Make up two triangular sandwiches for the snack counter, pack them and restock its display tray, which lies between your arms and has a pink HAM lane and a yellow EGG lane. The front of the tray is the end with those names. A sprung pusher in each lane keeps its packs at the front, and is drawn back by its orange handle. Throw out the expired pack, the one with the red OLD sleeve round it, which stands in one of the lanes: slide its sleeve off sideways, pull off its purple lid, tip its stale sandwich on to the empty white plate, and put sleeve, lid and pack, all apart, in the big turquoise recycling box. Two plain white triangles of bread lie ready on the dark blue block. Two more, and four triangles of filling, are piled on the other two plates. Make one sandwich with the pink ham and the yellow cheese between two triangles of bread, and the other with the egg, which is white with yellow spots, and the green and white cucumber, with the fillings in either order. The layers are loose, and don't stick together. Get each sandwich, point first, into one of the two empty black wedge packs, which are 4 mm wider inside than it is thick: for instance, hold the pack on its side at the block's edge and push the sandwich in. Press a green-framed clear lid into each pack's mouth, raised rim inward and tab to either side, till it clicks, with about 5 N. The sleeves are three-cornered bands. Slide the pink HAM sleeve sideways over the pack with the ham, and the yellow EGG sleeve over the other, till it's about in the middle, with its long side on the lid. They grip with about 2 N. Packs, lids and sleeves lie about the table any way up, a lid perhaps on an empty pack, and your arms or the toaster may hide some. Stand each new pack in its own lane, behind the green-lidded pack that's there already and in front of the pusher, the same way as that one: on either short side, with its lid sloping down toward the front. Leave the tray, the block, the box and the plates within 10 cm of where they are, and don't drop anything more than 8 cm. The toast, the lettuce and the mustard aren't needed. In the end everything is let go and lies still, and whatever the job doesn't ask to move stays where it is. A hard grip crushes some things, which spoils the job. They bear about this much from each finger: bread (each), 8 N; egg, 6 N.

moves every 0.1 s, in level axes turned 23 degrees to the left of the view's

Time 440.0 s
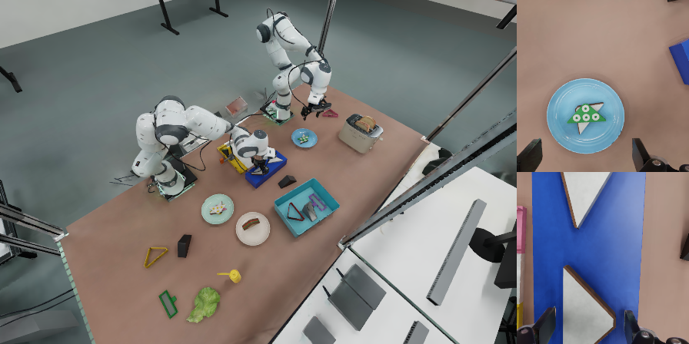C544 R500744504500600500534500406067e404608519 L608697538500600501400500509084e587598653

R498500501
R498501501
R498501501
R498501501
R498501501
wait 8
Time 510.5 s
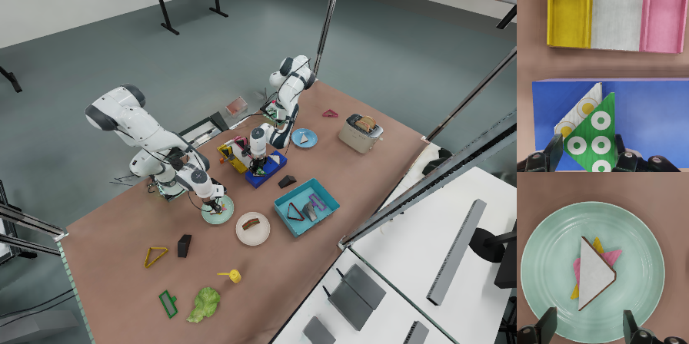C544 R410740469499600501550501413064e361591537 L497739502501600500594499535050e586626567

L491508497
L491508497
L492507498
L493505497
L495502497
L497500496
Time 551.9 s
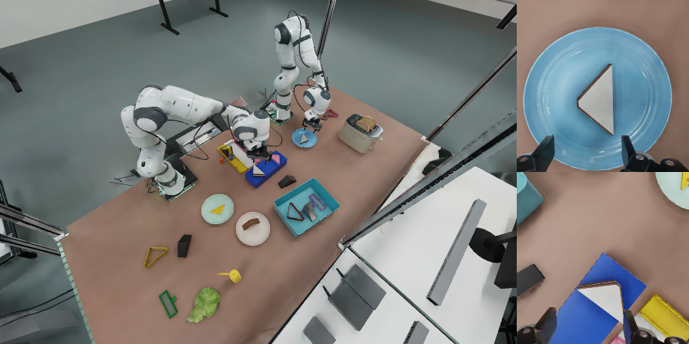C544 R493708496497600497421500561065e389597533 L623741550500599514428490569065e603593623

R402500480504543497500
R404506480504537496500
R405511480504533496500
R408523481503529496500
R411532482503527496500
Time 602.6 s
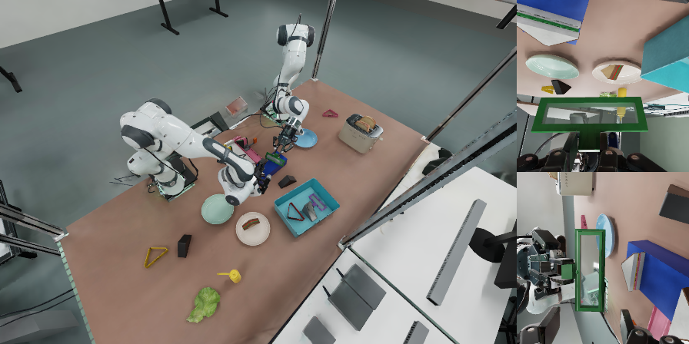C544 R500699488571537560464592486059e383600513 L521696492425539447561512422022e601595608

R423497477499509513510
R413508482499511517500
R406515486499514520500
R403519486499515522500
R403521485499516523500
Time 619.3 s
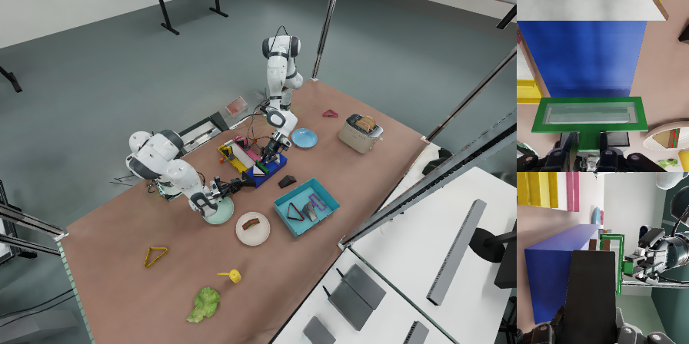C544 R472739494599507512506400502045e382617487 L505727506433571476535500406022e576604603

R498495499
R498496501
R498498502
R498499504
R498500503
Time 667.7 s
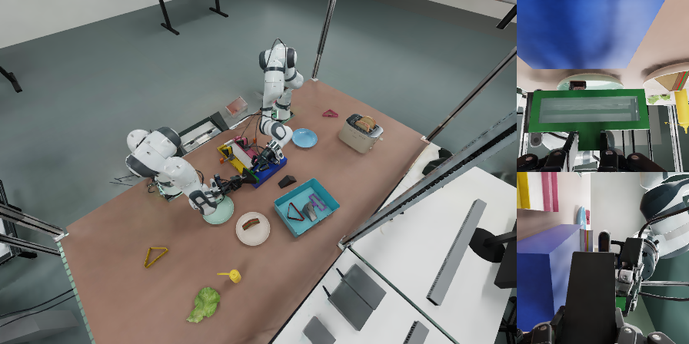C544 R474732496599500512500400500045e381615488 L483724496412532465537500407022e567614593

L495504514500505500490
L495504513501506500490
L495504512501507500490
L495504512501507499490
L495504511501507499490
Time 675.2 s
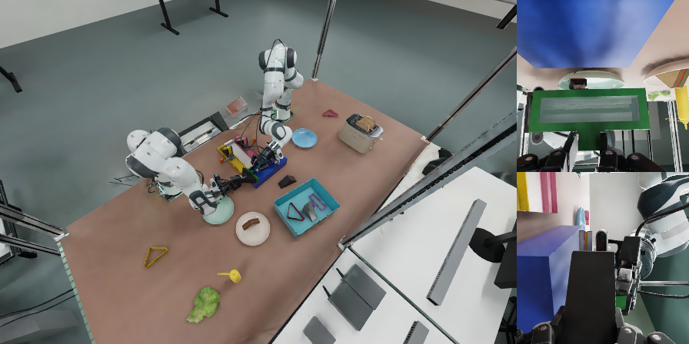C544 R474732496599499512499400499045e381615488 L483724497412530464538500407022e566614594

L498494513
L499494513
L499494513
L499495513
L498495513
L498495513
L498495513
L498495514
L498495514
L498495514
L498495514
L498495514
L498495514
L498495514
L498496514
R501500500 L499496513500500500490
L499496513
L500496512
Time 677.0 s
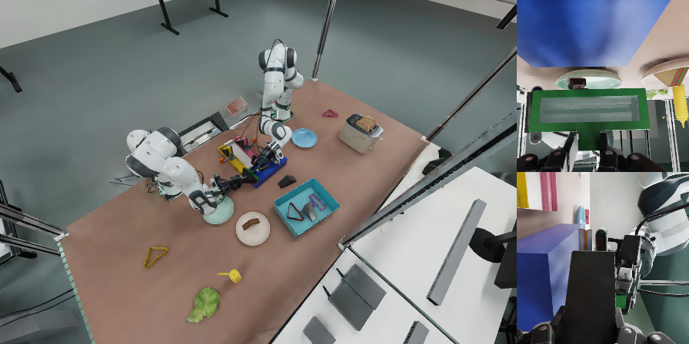C544 R474732496599499512499400500045e381615488 L483723496412529462539499408022e566614594

R500499501 L501496511500501501490
R500499501 L502496509
R500498501 L503497507499501502490
R500498502 L505497507499501503490
R500497502 L506497506499501503490
R500497502 L507497506
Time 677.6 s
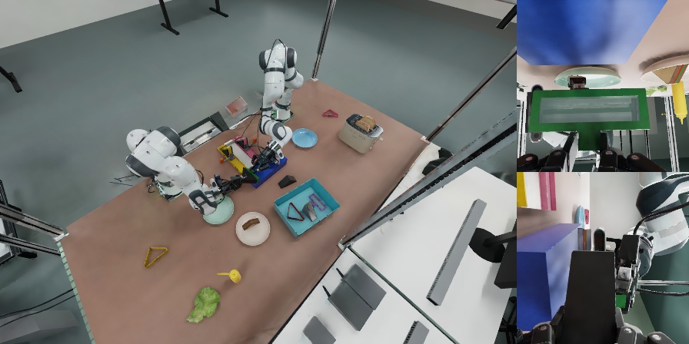C544 R474731495599499512499400500045e381614489 L483723496411527462539499408022e567614594

R500497502 L508497507
R499498503 L508496507
R499498503 L509496509
R499498504 L511496510
R498497504 L512494511
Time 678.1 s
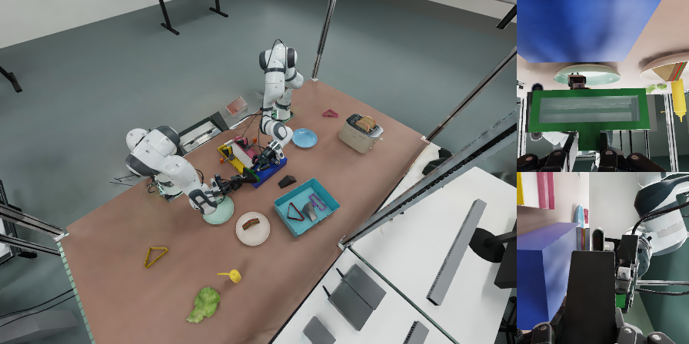C544 R475730495599499512499400500045e381614490 L484722496411525462539499408022e567614593

R498497504 L513493512
R498497504 L513492513501500498490
R497498504 L513492513501500497490
R496499504 L513492514501501496490
R495501504 L511493513502501496490
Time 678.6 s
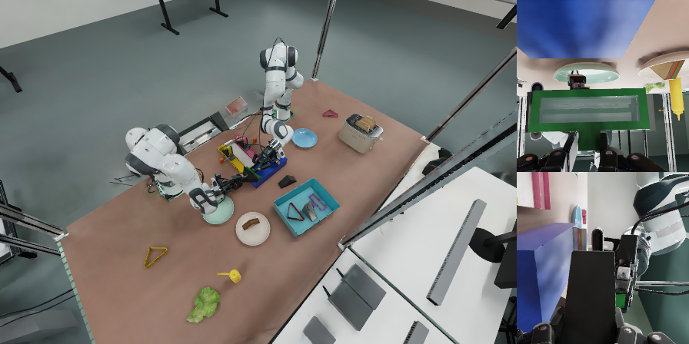C544 R476729495599498513498400500045e381613490 L485720496411525461540499408022e568613594

R494502504 L510494514502501495490
R493503504 L509495514502501496490
R493504504 L509495514502502496490
R494503503 L509495513502502497490
R495503501 L510494511502502497490
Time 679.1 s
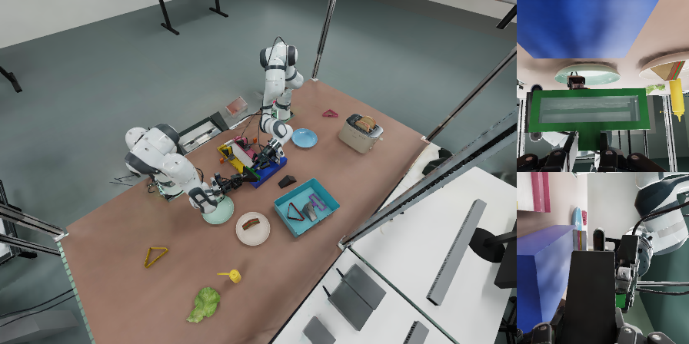C544 R475729496599499513499400499045e381612491 L485720497412527461540499408022e568612595

R496502500 L510494510502501497490
R497502499 L510494510501501497490
R498502498 L508492509
R498504497 L502485506
R498505497 L499483503500501503490
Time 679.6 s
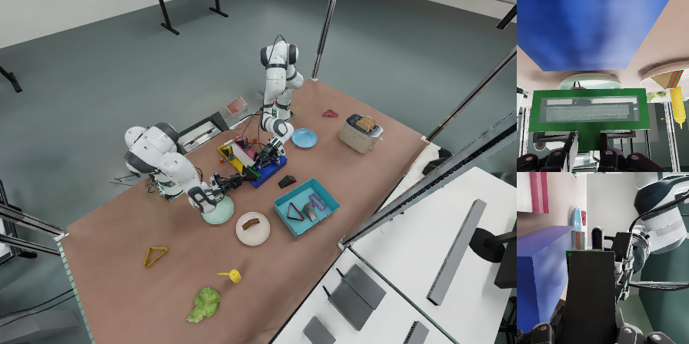C544 R474728496599499513499400499045e380612492 L488722500413531462539498408022e570610596

R498506498 L498486500
R499506498 L498492499
R499506499 L499498498
R500505500 L499502498
R500505501 L499503498
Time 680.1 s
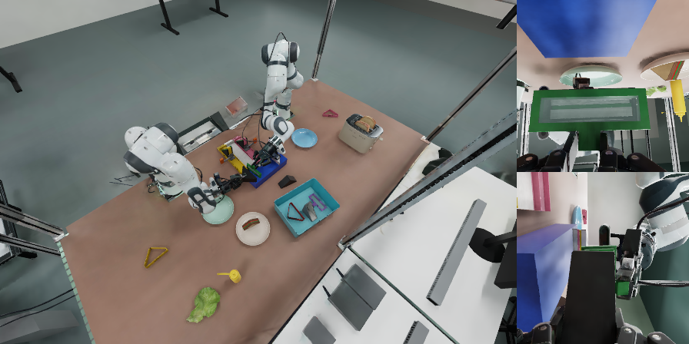C544 R474729496599499512499400499045e380612492 L488718500412530462539498408022e572609597

R501504501 L499503498
R501504501 L499503498
R501503501 L498503498
R501502501 L498503498
R501502501 L498503499
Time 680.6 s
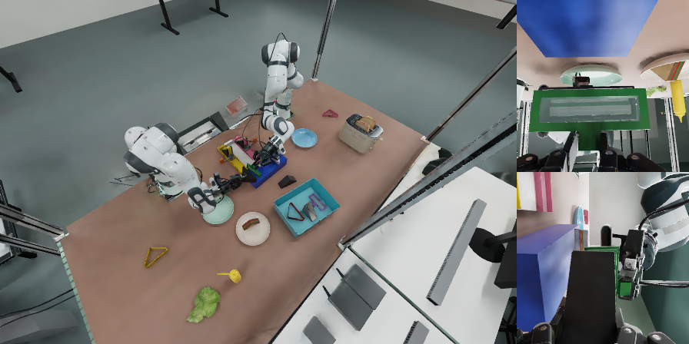C544 R474729496599500512500400499045e380612492 L488718500412529463539499408022e572609597

R501502501 L498503499
R501501501 L499503498
R502501500 L499502498
L499501498
R502499499 L499500497
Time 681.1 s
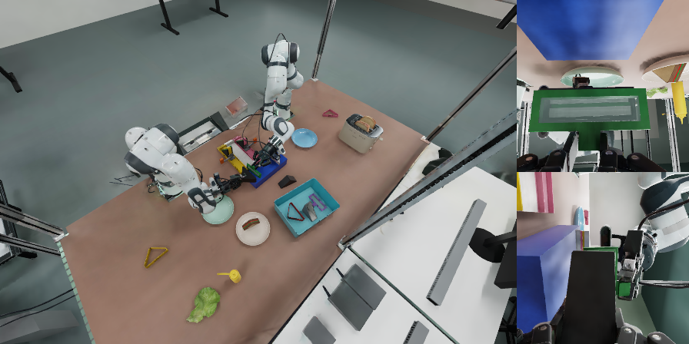C544 R474730496599500512500400499045e380612491 L488719500412530463539499408022e572609597

R502499499 L499499497
R502499499 L499499497
hold
hold
hold
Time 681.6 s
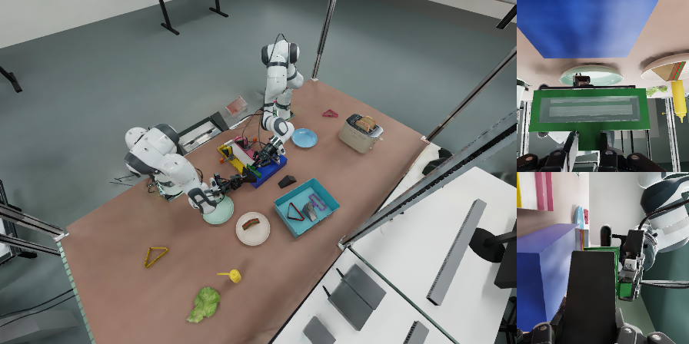C544 R474730496599500512500400500045e380613491 L487719499412529463539499408022e571609596

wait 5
L500500500
L499500500
L497501499
L495502498500500501490
L493502498
L492503498
L491502498500500502490
L491502499
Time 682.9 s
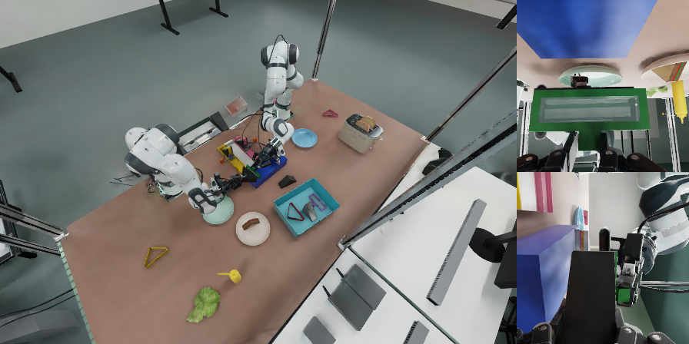C544 R474730496599499512499400500045e380613491 L486719498412529463538499408022e570610596

L491501500
L491500500
L491499501
L492499501
L493499503
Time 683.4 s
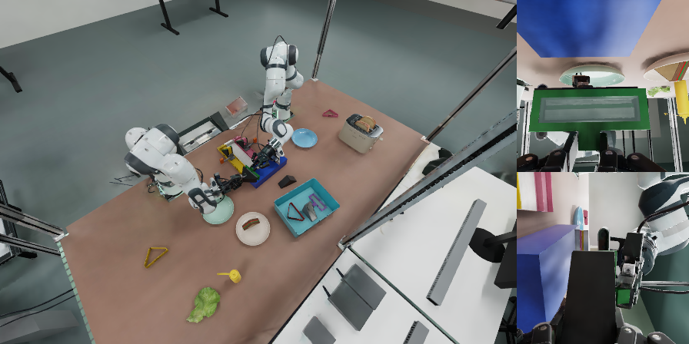C544 R474730496599499512499400500045e380613491 L484720498411529464538499407022e569611595

L494500504
L494500505
L494500505
L495499505
L496499504
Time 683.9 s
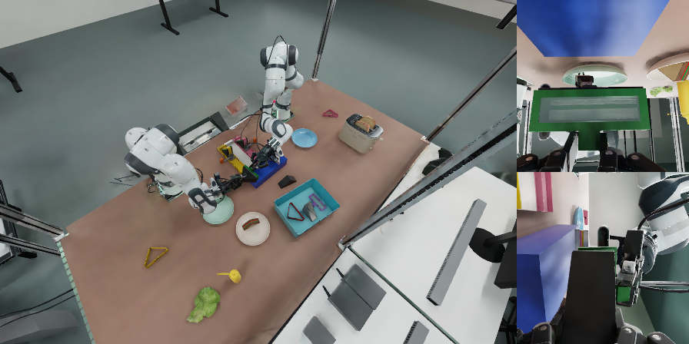C544 R474730496599499512499400500045e380613491 L483720499411529465537500407022e569611595

L496499504
L497499503
L497499503
L497499503
L497499503
L497500504
L498500504
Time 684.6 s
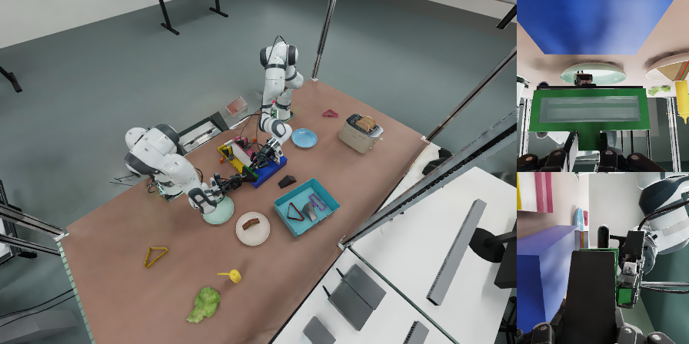C544 R474730496599499513499400500045e380613491 L483720499411528463539501408022e569611596

L498500504
L498500504
L498500504
L498500504
L499500504
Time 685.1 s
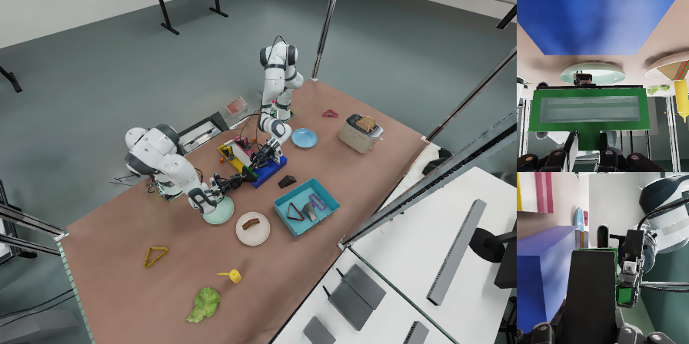C544 R474730496599499513500400499045e380613490 L483720499411528462539500408022e569611596

L499500503
L500500503
L500500502
R500499498 L500500502
R500499498
R500499498
R500499498
R500499498
R500499498
R500499498
R500499498
R500499498 L500500502501501500490
R500499498
R500499498 L499500501501502500490
R500499498 L499500501501503500490
R500499498 L498500501501503500490
R500499498 L498500501501504500490
R500499498 L497501501501504500490
R500499498 L497502501501504500490
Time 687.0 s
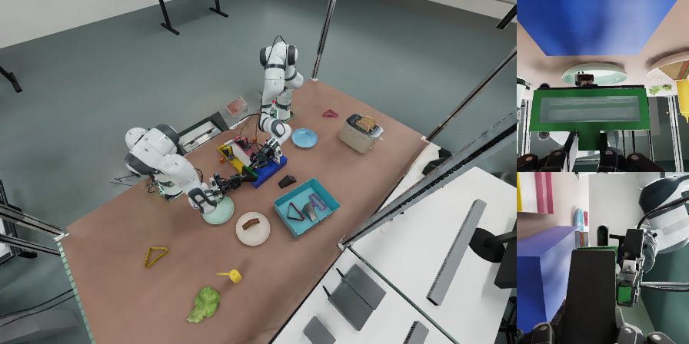C544 R474730496599499513500400499045e380613490 L482720500411528463538499407022e569611596

R500499498 L497503500501503500490
R500499498 L497504499502503501490
R500499498 L497505499502503501490
R500499498 L497507499502503501490
R500499498 L497508499
R500499498 L497508498
R500499498 L497508498
L497508498
L497507498
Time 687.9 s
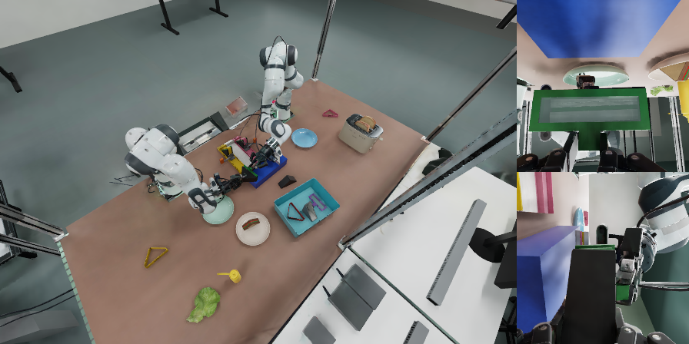C544 R474730496599500513500400499045e380613490 L482721500411528464537499407022e568612596

L497507498
L497507497
L497505497
R500500507 L500502492
R500501512 L502499489
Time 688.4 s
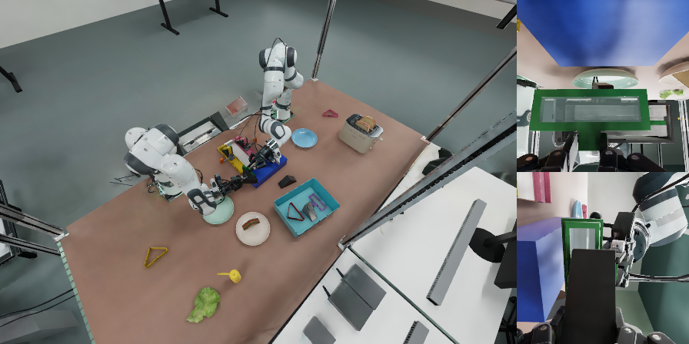C544 R474729493599498510498400501045e380612491 L481724503409528468533502406022e567613595

R499503513 L503495488498497500490
R499503513 L504494489498497500490
R499503513 L503494492
R499503512 L501495495
R500503510 L500496497
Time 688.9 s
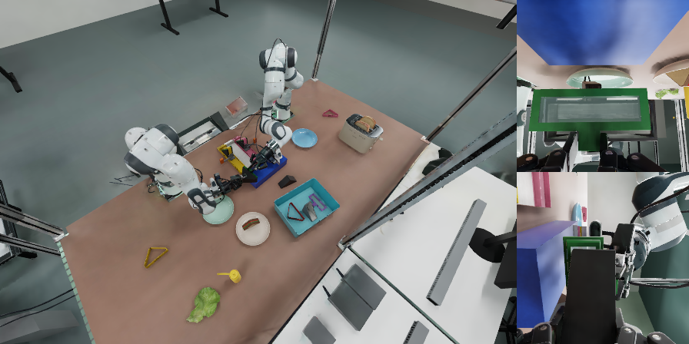C544 R474729495599499511499400499045e380612491 L481723500410528467535501406022e567614594

R500503506 L500497499
R501502504 L500497500
R501502502 L500497501
R501502502 L499497501
L499497502
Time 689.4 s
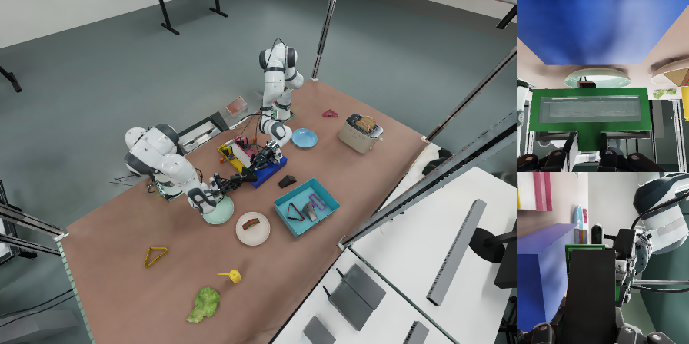C544 R474729496599499512499400499045e380612491 L482723499410529466536501407022e567614594

L499497502
L499497502
L500497502
L500497502
L500497502
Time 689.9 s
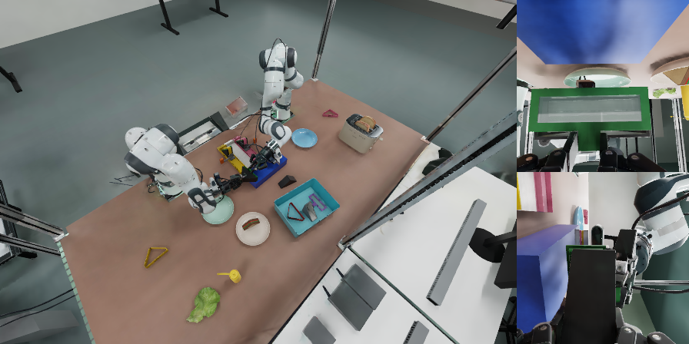C544 R474730496599499512500400499045e380612491 L481723499410528465536500407022e567613594

L501497502
L501498502
L501499502
R500500498
R500500498
R500500497
R500500497
R500500497
R499500498 L502501501
R499500498 L503500502
R499500498 L508499504
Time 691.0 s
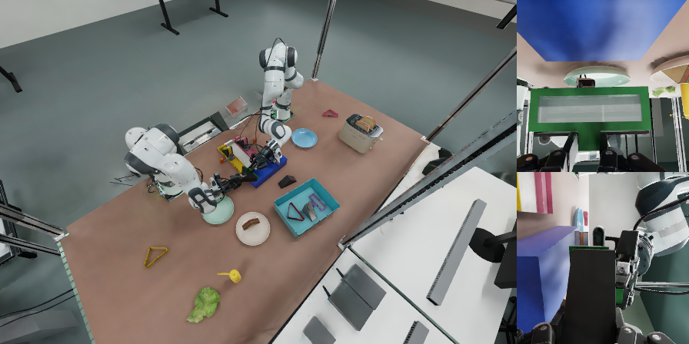C544 R474729496599499513499400500045e380612491 L481722500410528465536500407022e568613595

R499500498 L512497505
R499498498 L521493508
R499495498 L529491510
R499485498500501499490 L536487513
R500475497499501497490 L539483516
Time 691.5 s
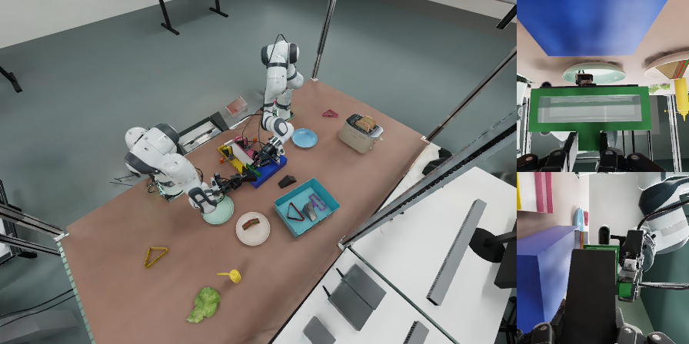C544 R475729496599499513499400500045e380612491 L488718501411527464538500407022e572609597

R501459495496502490490 L535478516502503497490
R502446494494503483490 L529473514502504496490
R501436493491503475490 L521470509504504495490
R499433492489504470490 L515468505505504494490
R498432490487505466490 L511468502506503493490
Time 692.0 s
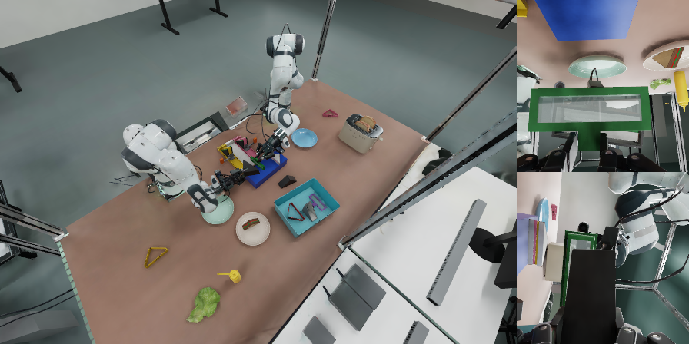C544 R478709495596478515476403510045e380610494 L495706504411530467534498406022e582602603

R499433485487506464490 L509469500506503492490
R502436482487506463490 L508469498506503491490
R504439481488506462490 L506469496506502491490
R504443480489506463490 L506468493505502491490
R503446479490506464490 L505468492505502492490
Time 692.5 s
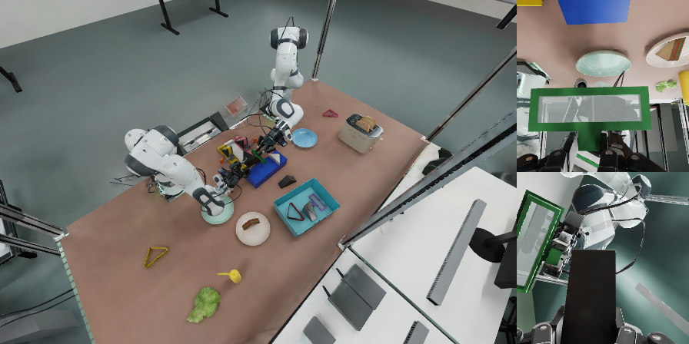C544 R479686493582446520443422525045e380613490 L496694505412538472530500405022e590597609

R501457480492506469490 L506469492505502492490
R499467481494505475490 L506470491505501492490
R497481484497505483490 L506475491504500492490
R494491486499505488490 L505480491503500493490
R493497488501505492490 L504489492503499495490
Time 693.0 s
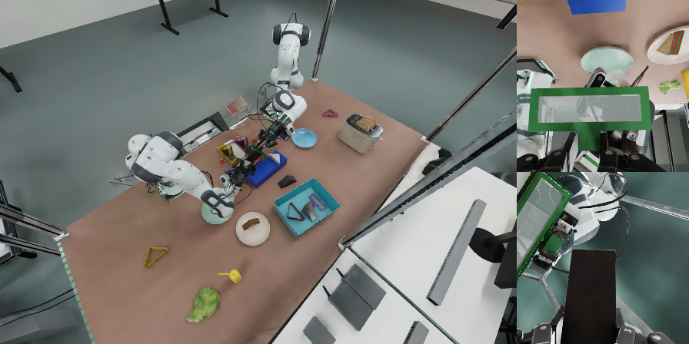C544 R482673491566430526425442532045e382619484 L497682505414545477526501404022e596595612

R492500490502505494490 L503497492502499496490
R491504491504504497490 L503502492502499496490
R491508492506503500490 L503504492502499496490
R490519494511502507490 L503504492502498496490
R489527497515500513490 L503504491502498496490
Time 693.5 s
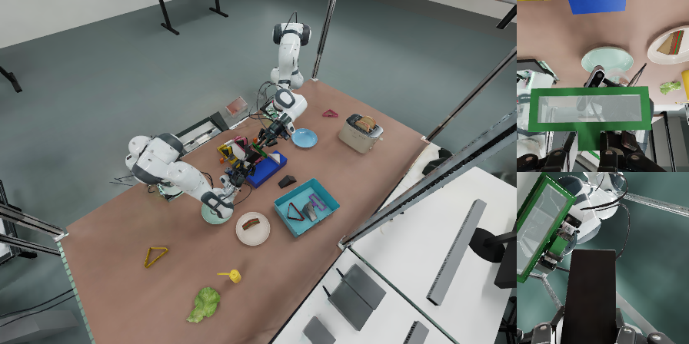C544 R481676491567430524426439530045e381620483 L498681504414546477526502404022e597595613

R488536499518499520490 L502503492502498497490
R488540499520499524490 L500502493
R488540498521499527490 L496504494
R488538498522499528490 L492506494
R488535499521499528490 L485509492
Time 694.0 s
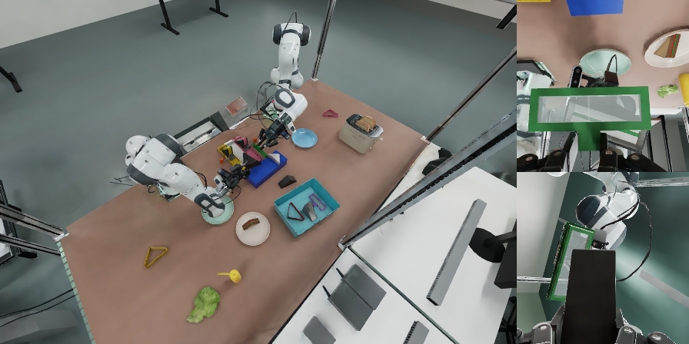C544 R479691493583446515445417508045e378618484 L498680503415548477528503404022e596595612

R488534500519498528490 L480510490
R488527500516499525490 L475511488
R488522498513500521490 L472512486
R490512496509502515490 L472511486
R491506494506504510490 L473510487
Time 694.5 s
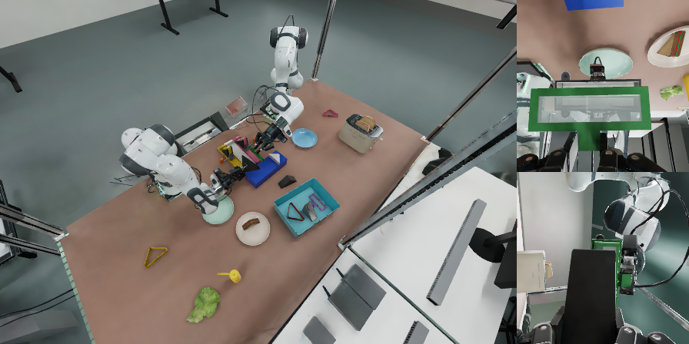C544 R477701495593466515467406491045e376611491 L490683501416549478526502404022e590597610

R492502493504505506490 L478509488
R493501492503505504490 L483507490
R494501492503505503490 L489505492
R495500491503505503490 L492503494
R495499492502505503490 L494502495
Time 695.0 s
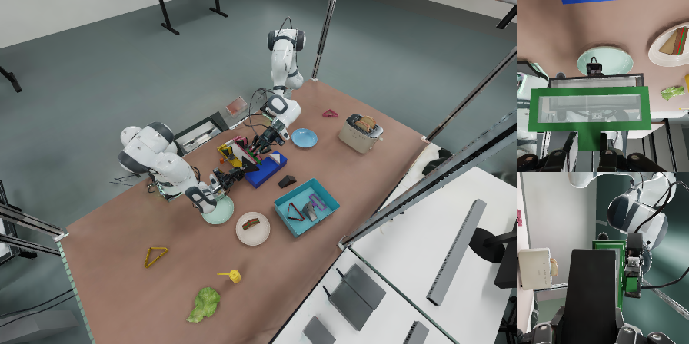C544 R477702494594468511470405489045e376610493 L486684499416550478526502404022e586599607

R495498495501503502490 L495502496
R497498498 L496502497
R499498499 L496503497
L497503497
R501501500 L498503497
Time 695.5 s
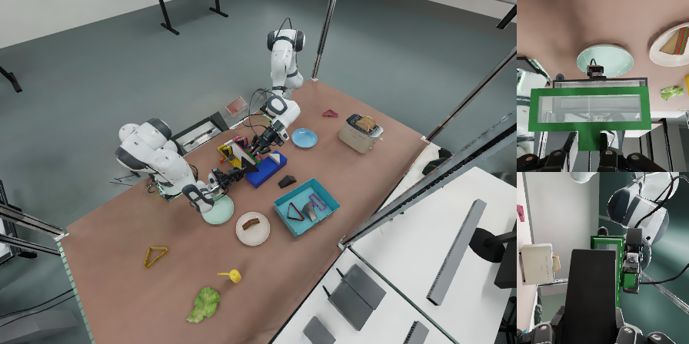C544 R475701493595470509471405489045e375607495 L485685499416549477528504404022e585599607

R502502500 L500501497
R501502500 L501500498
R502502500 L502499498
R502502500 L502498499
R502502500 L502499500
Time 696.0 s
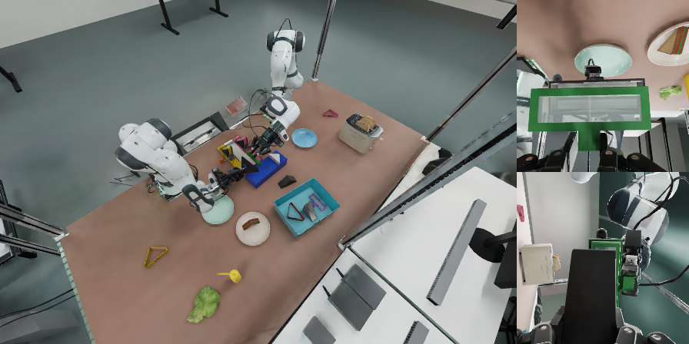C544 R475701493595470509471405489045e375607495 L485685498416548476528503404022e584599607

R502502500
R501502500 L500499502
R501502500 L500499502
R502502500 L500499502
R502501500 L500499502
R502501500 L500499502
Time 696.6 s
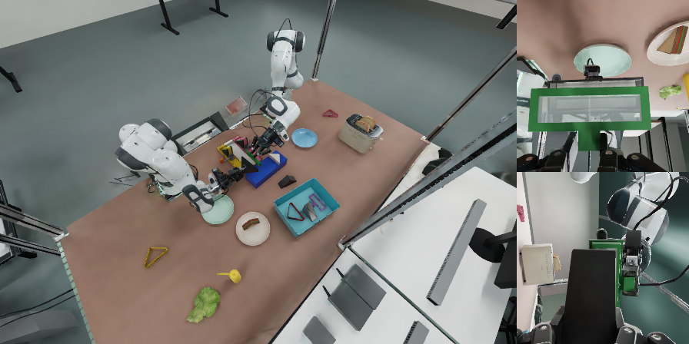C544 R475702493595470509471405489045e375608495 L485685497416548476528502404022e584599607

L500499502
hold
hold
hold
hold
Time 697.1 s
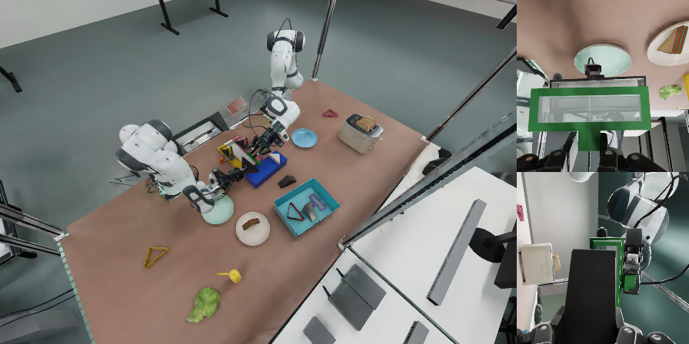C544 R476702493595470509471405488045e375608494 L485685498416548476528502404022e584599607

R500499502
R500499502
R500499502
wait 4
L500501501
L499502500
L496505500
L494508499
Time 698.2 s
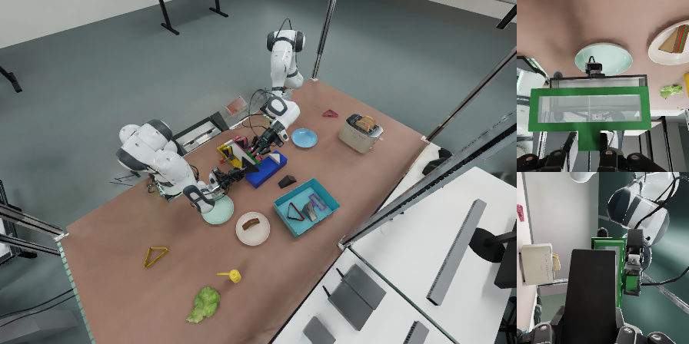C544 R476702493595470509471405489045e376608494 L484685498415548477528503404022e584600607

L493511498500499500490
L492513497
L492514495
L492515494
L492513492
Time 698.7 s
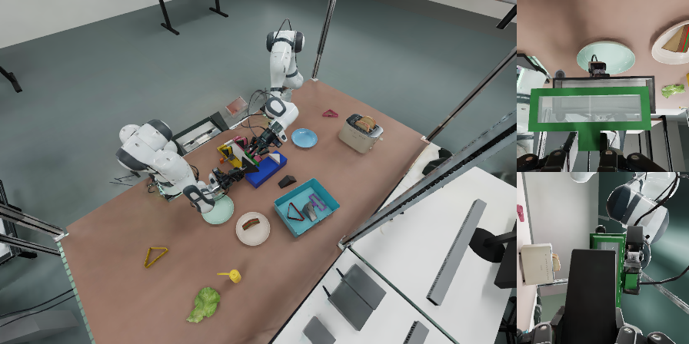C544 R476702493595470509471405489045e376608494 L483686499415547477528504404022e583600606

L492512491
L491510490
L491509490
L492508490
L493508490
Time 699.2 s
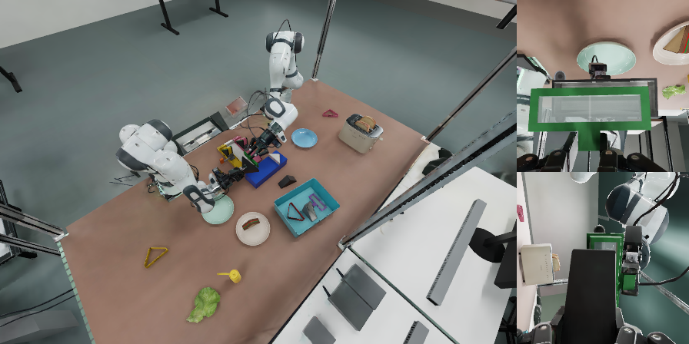C544 R476702493595470509471405489045e376608494 L482687499415547477528504404022e582600606

L494508490
L494508491
L496506493
L498503496
hold
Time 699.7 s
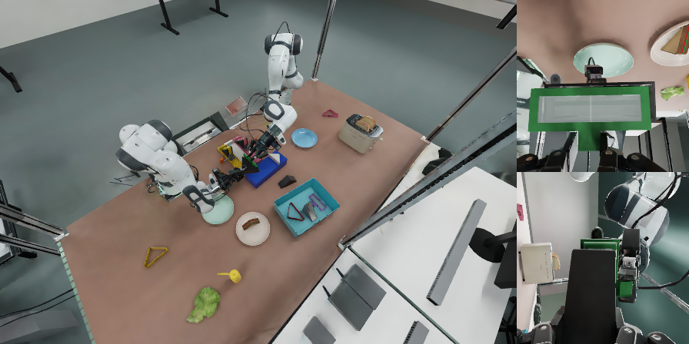C544 R476702493595470509471405489045e375608494 L480689496415548476529503404022e580602604

R500500502
R500500503
R500500503
R500500503
R500500503
R500500503
R500500502
R500500502
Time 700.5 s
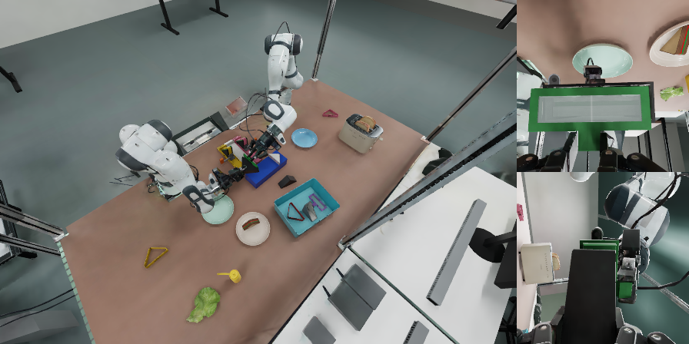C544 R476702493595470509471405489045e375608494 L480689496416548476529502404022e580602604

hold
L501499500
L501500499
L501500498
L501500497
L501500496
L501500494
L501501494
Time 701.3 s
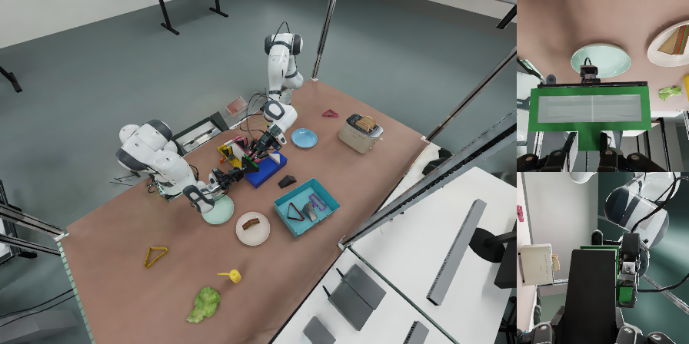C544 R476702493595470509471405489045e375608494 L481689495416548475529502404022e580602604

L500502494
L500502495501500500490
L499502494500499500490
L499503494500497500490
L498503494500496499490
L498503495499496499490
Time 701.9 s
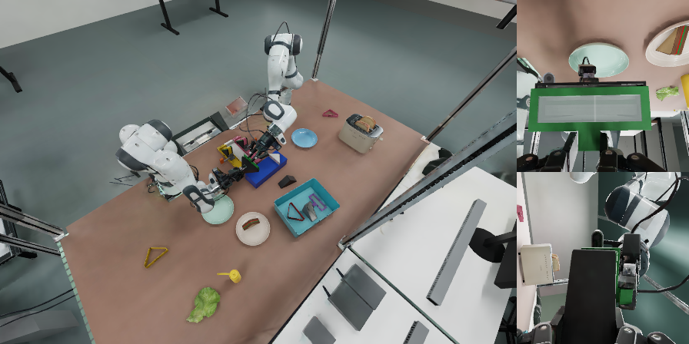C544 R476702493595470509471405489045e375608494 L480689495416548473531502405022e579602604

L498503496499497499490
L499503496
L500503496
L500503497
L500503497
L500503497
L500503497
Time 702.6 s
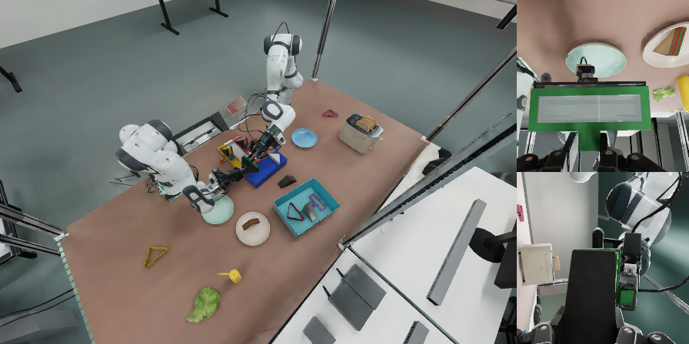C544 R475702493595470509471405489045e375608494 L480689494417548472533502406022e579602604

L500503497
L501502498
L501502498
R501499502 L501502498
R501499502 L501501498
R501499502 L501501499
R501499502 L501501499
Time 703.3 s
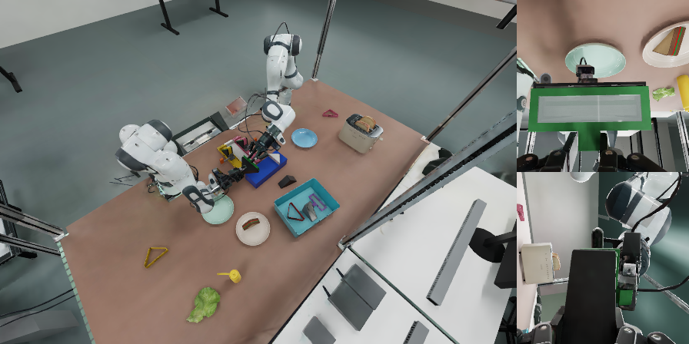C544 R475702493595470509471405489045e375608494 L480689494417548472533502406022e578603604

R501499502 L501501499
R501499502
R501499502
R501499502
R501499502
R501499502
R501499502
R501499502 L502501499499500501490
R501499502 L502501499499500502490
R501499502 L502501499499501503490
R502499502 L502500500499501504490
